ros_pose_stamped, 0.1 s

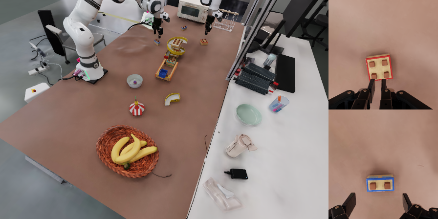R 211 148 86, 0 0 -100, 87 -49 0, 82. L 631 416 115, 0 0 -100, 50 -86 0, 15. Camera 851 -1151 851, -20 55 -81, 90 43 7
right_pose: {position: {x: 0.2113, y: 0.1477, z: 0.0856}, orientation: {x: 0.863, y: 0.506, z: 0.000, w: 0.001}}
right_gripper: {position: 0.0818}
left_pose: {position: {x: 0.6307, y: 0.4162, z: 0.1146}, orientation: {x: 0.965, y: 0.261, z: -0.003, w: 0.001}}
left_gripper: {position: 0.0148}

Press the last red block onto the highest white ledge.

right_pose: {position: {x: 0.2106, y: 0.1484, z: 0.0810}, orientation: {x: 0.854, y: 0.521, z: 0.000, w: 0.001}}
right_gripper: {position: 0.0812}
left_pose: {position: {x: 0.6349, y: 0.4193, z: 0.1022}, orientation: {x: 0.959, y: 0.282, z: 0.001, w: 0.000}}
left_gripper: {position: 0.0146}
